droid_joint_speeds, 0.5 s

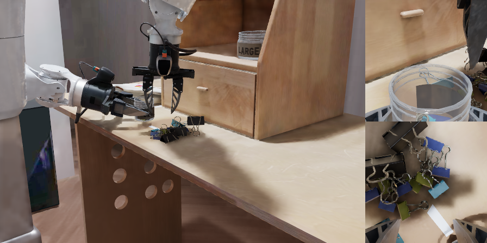R joints -1 -71 -26 -88 -57 -59 27, 383 -1 49, -3 3 -100, -80 60 4, 45. L joints 112 -74 -85 -99 -4 -3 -36, 381 73 35, 69 -68 -26, -70 -71 0, 50. Camera -197 -792 323, 61 74 -29, 77 -64 -1

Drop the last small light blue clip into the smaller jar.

[0.28, -0.17, -0.40, -0.09, -1.19, 0.24, -1.27, 0.49, 0.00, 0.00, 0.00, 0.00, 0.00, 0.00, 0.00, 0.90]
